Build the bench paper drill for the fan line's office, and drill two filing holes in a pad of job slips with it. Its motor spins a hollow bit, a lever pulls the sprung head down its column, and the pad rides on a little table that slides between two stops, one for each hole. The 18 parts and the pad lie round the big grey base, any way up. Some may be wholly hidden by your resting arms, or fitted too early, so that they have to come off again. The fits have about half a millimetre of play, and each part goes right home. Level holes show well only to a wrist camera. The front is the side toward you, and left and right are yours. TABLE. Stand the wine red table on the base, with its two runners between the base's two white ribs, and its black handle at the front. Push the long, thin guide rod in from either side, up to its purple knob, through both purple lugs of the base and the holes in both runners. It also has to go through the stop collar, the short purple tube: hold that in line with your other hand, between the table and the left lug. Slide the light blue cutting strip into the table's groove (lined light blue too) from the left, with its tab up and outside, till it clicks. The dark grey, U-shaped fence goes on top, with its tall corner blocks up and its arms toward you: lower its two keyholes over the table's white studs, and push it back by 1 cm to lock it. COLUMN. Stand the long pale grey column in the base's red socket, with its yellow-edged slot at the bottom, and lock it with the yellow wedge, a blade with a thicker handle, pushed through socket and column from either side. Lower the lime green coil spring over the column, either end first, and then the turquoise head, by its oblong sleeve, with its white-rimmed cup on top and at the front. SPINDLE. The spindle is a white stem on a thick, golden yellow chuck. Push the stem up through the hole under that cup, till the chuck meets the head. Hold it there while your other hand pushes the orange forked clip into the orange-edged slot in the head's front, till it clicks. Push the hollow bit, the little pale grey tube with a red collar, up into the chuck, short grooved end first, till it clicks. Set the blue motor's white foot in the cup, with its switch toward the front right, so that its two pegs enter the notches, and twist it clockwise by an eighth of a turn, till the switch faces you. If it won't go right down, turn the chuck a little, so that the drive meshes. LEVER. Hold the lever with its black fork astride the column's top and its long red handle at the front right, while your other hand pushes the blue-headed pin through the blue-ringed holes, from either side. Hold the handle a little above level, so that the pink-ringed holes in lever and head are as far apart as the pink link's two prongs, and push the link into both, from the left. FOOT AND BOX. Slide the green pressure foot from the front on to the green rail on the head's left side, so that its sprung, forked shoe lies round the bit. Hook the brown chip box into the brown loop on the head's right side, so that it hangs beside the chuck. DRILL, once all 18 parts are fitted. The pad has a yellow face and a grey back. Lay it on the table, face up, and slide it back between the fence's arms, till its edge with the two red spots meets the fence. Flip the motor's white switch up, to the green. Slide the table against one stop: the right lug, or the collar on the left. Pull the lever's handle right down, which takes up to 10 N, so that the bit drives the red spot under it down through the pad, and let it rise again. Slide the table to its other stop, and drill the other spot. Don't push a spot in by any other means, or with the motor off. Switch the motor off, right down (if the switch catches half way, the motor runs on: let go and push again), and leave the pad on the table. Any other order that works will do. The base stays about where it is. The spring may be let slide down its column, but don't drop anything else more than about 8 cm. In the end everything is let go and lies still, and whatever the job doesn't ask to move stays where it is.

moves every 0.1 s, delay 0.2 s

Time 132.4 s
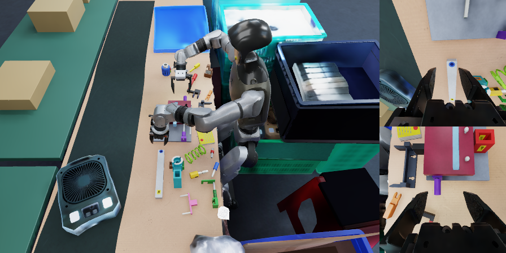C553 R489721472500582443400501502069e531667508 L465720395487599494599512492044e509658379

L494492483496496501500
L495492481496496501500
L495492480495496500500
L495492480495496500500
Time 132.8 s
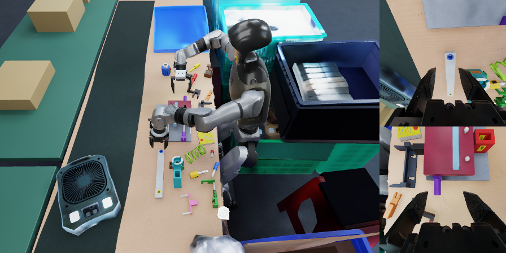C553 R489721472500582443400501502069e531667508 L465720390490599488599509493044e509658379

L494491481495495501500
L494491484496496501500
L493491488498496502500
L493493489498497502500
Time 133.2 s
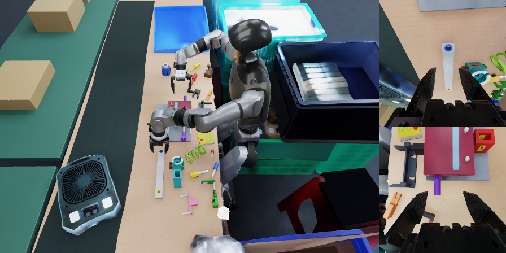C553 R489721472500582443400501502069e531667508 L467721385495598482600505495044e510658379

L494495489498497502500
L495496488498496502500
L495497488498496502500
L495497489499496502500
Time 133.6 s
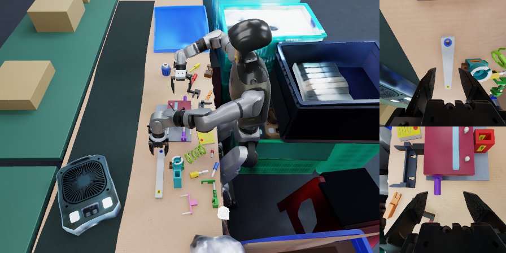C553 R489721472500582443400501502069e531667508 L467721382496598480600503496044e509658379

L495497489499497502500
L495496490499497502500
L495496490498497502500
L495496490498496502500
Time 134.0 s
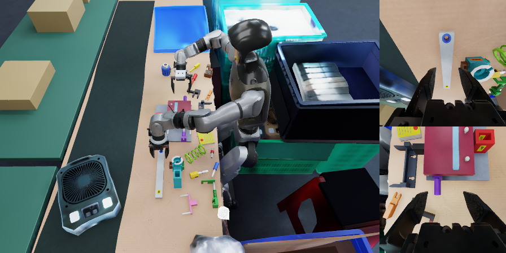C553 R489721472500582443400501502069e531667508 L467722380498598478600501497044e509659379

L495496491499497502500
L495496491499497502500
L495496490499497502500
L495496490498496502500
